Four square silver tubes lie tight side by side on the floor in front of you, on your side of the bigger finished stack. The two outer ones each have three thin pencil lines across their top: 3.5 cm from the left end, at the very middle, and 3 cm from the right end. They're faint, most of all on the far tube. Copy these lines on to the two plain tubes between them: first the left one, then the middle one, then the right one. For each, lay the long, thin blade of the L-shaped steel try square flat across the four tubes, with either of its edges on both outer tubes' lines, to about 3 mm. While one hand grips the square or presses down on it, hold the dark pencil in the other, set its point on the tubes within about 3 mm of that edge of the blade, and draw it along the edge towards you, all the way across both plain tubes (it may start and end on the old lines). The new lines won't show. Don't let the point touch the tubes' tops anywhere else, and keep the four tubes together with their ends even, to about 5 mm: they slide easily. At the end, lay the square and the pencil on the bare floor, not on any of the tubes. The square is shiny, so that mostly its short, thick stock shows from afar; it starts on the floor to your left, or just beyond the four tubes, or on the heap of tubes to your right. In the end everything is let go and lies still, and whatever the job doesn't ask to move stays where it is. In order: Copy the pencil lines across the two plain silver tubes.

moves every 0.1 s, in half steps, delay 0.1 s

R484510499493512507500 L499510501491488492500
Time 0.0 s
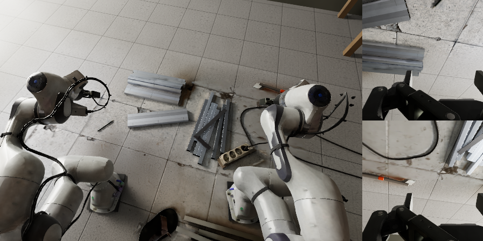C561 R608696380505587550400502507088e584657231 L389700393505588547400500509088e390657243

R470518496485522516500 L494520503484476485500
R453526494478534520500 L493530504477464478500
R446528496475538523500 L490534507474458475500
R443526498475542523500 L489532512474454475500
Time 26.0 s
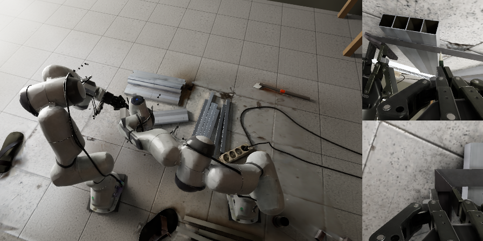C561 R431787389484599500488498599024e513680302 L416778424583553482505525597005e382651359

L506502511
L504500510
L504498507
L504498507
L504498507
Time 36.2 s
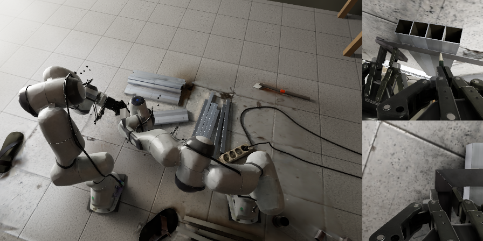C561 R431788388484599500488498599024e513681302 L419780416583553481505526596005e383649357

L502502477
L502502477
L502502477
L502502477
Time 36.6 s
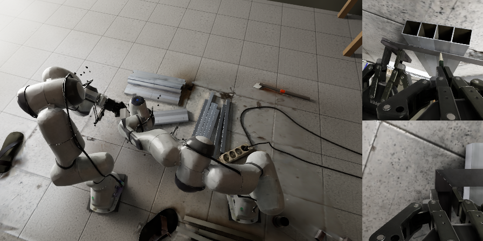C561 R431788388484599500488498599024e513681302 L419780413583553481505526596005e383648356

L502502477
L502502477
L502502480
L502502477
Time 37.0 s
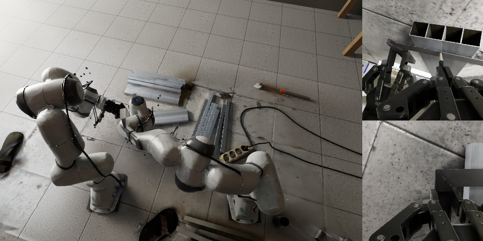C561 R431788388484599500488498599024e513681302 L419780410583553481505526596005e383647355

L502502477
L502502477
L502502483
L502502483
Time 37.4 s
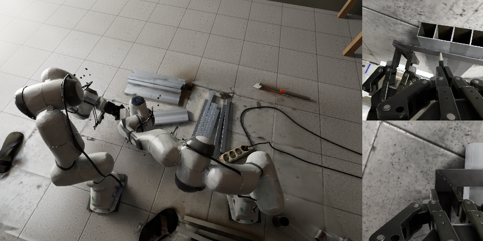C561 R431788388484599500488498599024e513681302 L420780407583553481505526596005e384646353

R499500501 L502502483
L502502480
L504502479
L502502483
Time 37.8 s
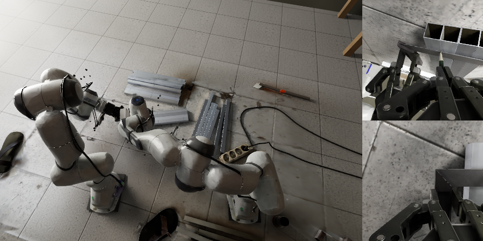C561 R431788388484599500488498599024e513681302 L420780405583553481505526596005e384645352

L503502489
L501502493
hold
hold
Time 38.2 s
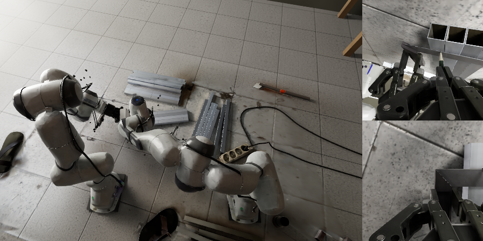C561 R431788388484599500488498599024e513681302 L420780403583553481505526596005e384644351

hold
L499496501
R500498503 L497490503
L496486504501500499494
L494480506
R500496503 L492474506504500498494
R499494501 L490468507
R500488503 L486462509
R500480503 L483458509
R513474504 L483456509504500498494
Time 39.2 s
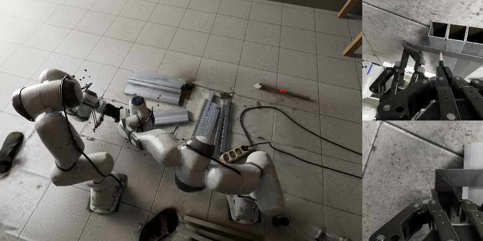C561 R431788388484599500488498599024e513680302 L420779403583553482505525597005e384643350

R526468505 L483456506
R557470507499502499490 L493456504
R584474505 L502456504
R579480498 L503462503
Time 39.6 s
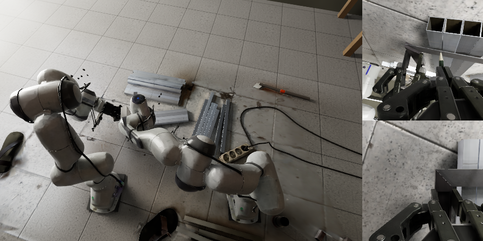C561 R433786391484599501489497599024e514679302 L419776404582554484504523597005e385642348

R588480495 L534464505500504497494
R592480491500496497490 L562468507
R576482490e519458466 L562470510
R582482490 L577472515
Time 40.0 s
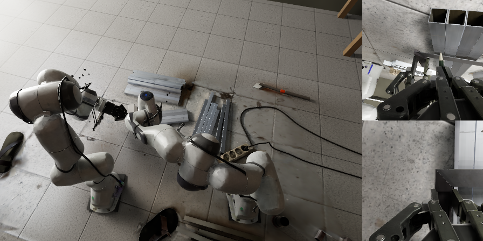C561 R445785393485599499490499600024e516673302 L423774403582554482507522597005e386641347

R588484492 L583474521
R572486491 L567474520
R579484493501498501490 L574474521
R583482494 L580474521500496500494
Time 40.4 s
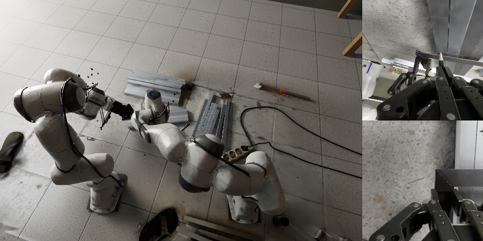C561 R455784394488599500489499599024e518669300 L434774404582554481508522597005e390640346

R569484491 L566474521
R568486490 L573474520
R561488489501498501490 L574472521
R551490488e515476478 L563472521500494497494
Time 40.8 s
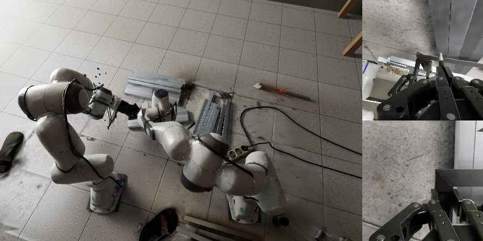C561 R465783395489599500490499599024e520666299 L444774405581555481508521597005e393640346

R542494488 L560476518
R534498488 L554478516
R528500488 L548478513
R518502490 L544482512
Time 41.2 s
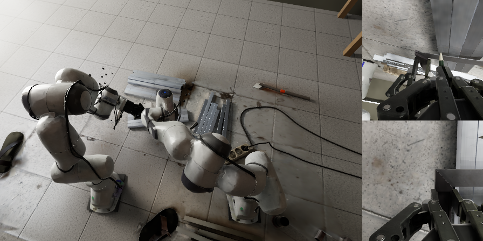C561 R471783395490599500490499599024e521664298 L451774405581555482508520598005e395640346

R513504490502496504490 L537484510
R505504489502496507490 L531484511
R503502489502498507490 L527484512
R501502490502498507490 L524486512
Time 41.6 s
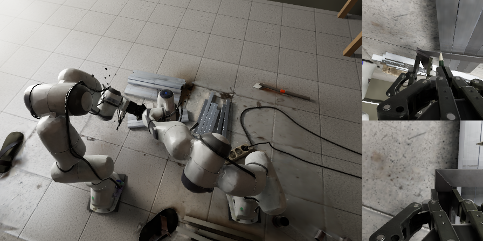C561 R473784395491600500489499599024e521664298 L455774404581556482507520598005e397640346

R498500490502498507490 L526488511
R498500490502498507490 L527490509
R498498490502498507490 L526490511
R500498492502498507490 L521488512
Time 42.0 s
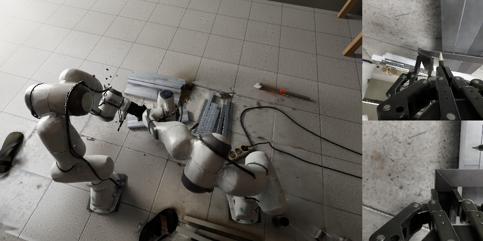C561 R473785395491600500489499599024e521664298 L457775403581556482507521598005e397640346

R500498492500500506490 L517486517
R501496493 L516484518
R500494494 L516484521
R501494499 L516484521
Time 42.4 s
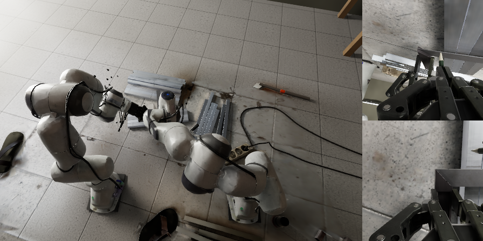C561 R473785394488599500489499599024e521664297 L457776403581556482506521598005e397640346

R500494500 L516484518
L513486515
L509490511
L504492507
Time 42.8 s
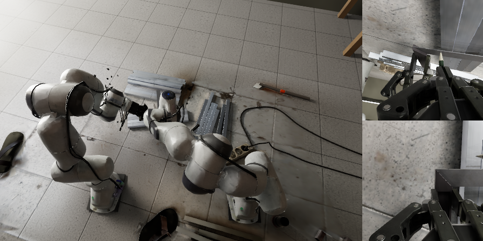C561 R473784394488599500489499599024e522663297 L459774404582555484506520598005e398640346

L500496503
hold
hold
L497502500
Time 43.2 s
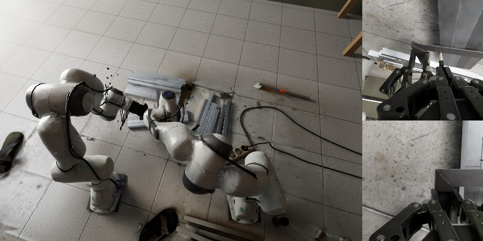C561 R473784394488599500489499599024e522663297 L460773405582554484506520598005e398640346

L497504500
L497504500
L497504500
hold
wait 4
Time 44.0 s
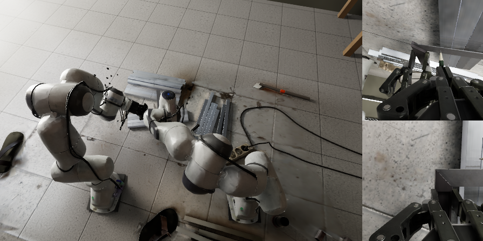C561 R473784394488599500489499599024e522663297 L459773405582554484506521598005e398640346

hold
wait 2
R500504503 L498500526
R500508503 L495502551
R499510501 L493504574
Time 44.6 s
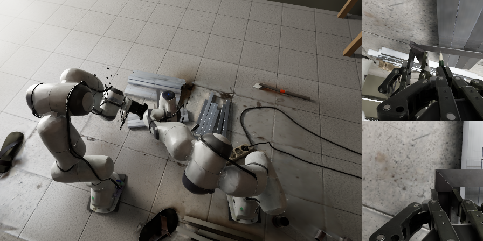C561 R473784394488599499489499599024e522663297 L459773406583554484505521598005e398641347

R497512503501498499490 L491508582
R497514503 L490512579
R499514504 L490512571
R497512506 L493512557497506503494
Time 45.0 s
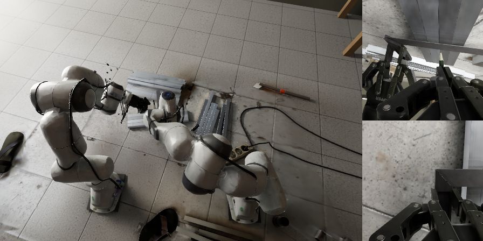C561 R473785393488599499488499599024e522663297 L459773418583554486504520598005e397644353

R496512507 L494510547497506503494
R496510507 L495510537
R495508509 L495508528
R495508509 L495508520
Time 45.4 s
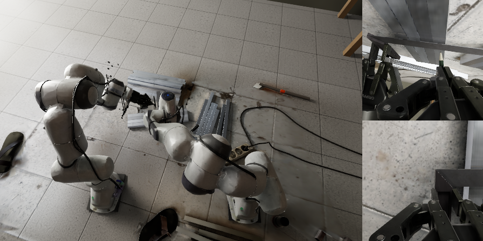C561 R473786393489599499488500599024e521664297 L458774426583554485505520598005e396648358

R496508510 L496510513
R495508509 L499512510
R496508510 L499510507
R495508511 L500512506
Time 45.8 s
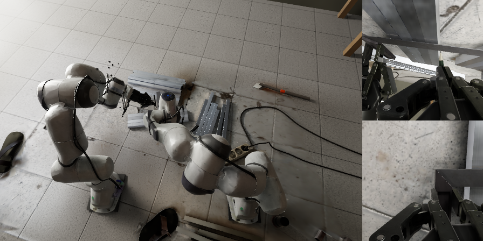C561 R473786393489599499488500599024e521664297 L458776429583553485505520598005e396650360

R496506510 L500514506
R496504510 L502512504
R496500507 L500510503
R497498506 L500506500
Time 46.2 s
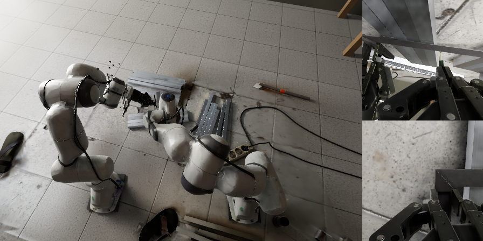C561 R473788393489599500488499599024e521665297 L459777430583553485505520598005e396651362

R496498504 L500504497
R497498503 L498502496
R497498503 L500502494
hold
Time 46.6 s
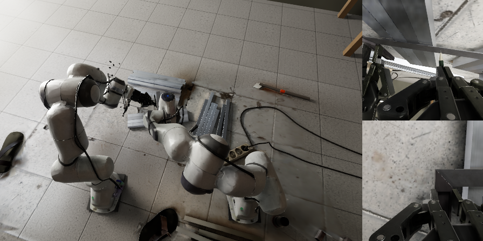C561 R473788394489599500488499599024e521665297 L458778431583554484505521598005e396652362

hold
hold
hold
hold
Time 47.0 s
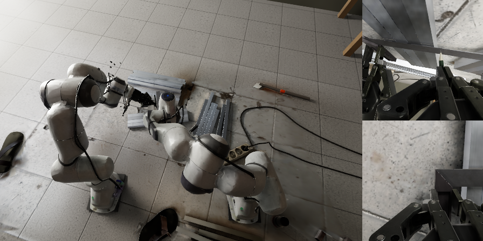C561 R472788394488599500488499599024e521665298 L459778430582554483507521598005e396652362

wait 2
L500500497
R500500500 L500500494
R499500499 L501502490
R499502499 L501502487
L501504484
L501506482
R500502500 L500506480
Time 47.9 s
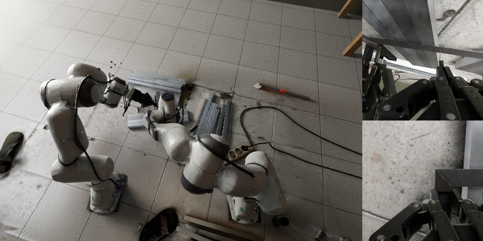C561 R472788394488599500488499599024e521665298 L459778430582554482507521597005e396652362

L500506480
L498504484
L498502487
L498502490
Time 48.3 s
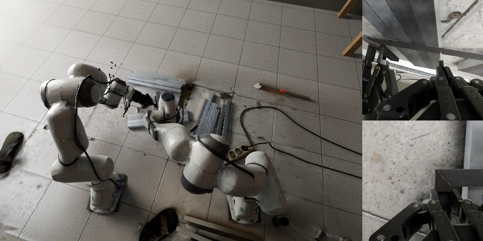C561 R472788394488599500488499599024e521665298 L460779428582554481507522597005e396652362

L498500490
L498500493
L498496496
L499494499
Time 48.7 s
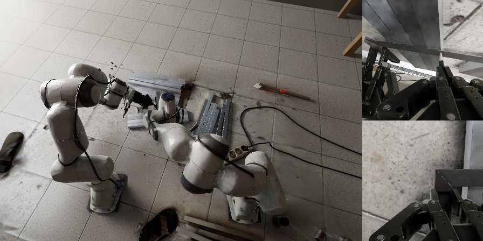C561 R472788394488599500488499599024e521665298 L459780427582555481507523597005e396652362

L500490500
L501490501
L501492501
hold
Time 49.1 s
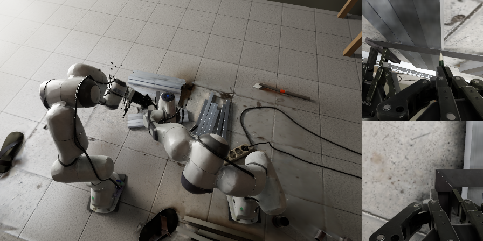C561 R472788394488599500488499599024e521665298 L459779427582555482507521597005e397651361

hold
hold
hold
hold
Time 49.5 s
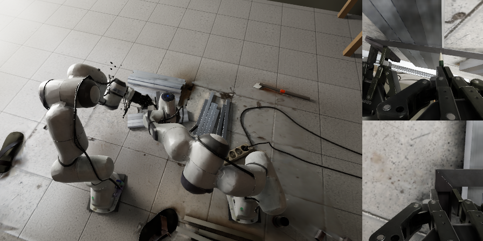C561 R472788394488599500488499599024e521665298 L459779427582555483506521598005e397651361

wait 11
L500504500
hold
L500504500
L500504497
L500504497
L500504497
L500504497
hold
L500502497
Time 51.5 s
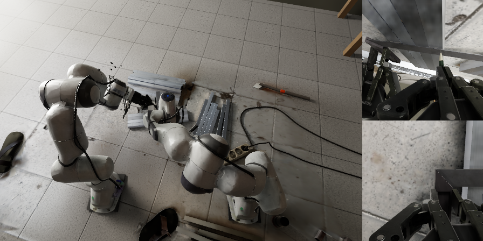C561 R472788394488599500488499599024e521665298 L459779426582554483507521598005e396651361

L501500496
hold
L501500496
hold
L501500496
L501500496
L501500496
hold
